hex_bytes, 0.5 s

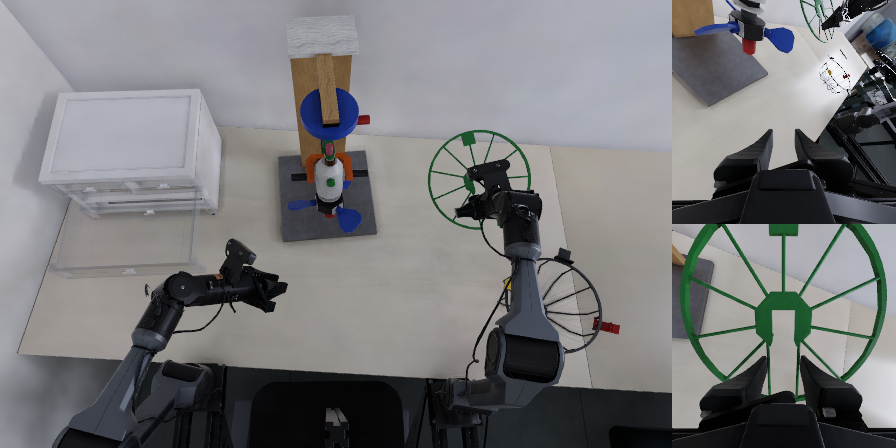R 360 863 404, 11 88 46, 96 -21 18, 43. L -109 870 213, 72 65 24, 63 -47 -62, 27. Camera 1088, 2 93 37, 100 -2 0

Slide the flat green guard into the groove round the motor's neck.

81560759F7F598B3B1FFF8C9AA49503DA90F879BD8
